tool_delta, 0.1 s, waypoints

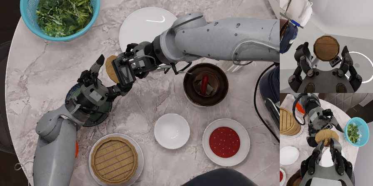R -52 919 281, -73 68 -10, -37 -27 89, 21. L -63 928 280, 70 -24 67, -63 -64 43, 100. Camera 1153, 0 98 22, 100 0 0

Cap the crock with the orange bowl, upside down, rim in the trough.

R500500500499501500485 L496503476500500500496
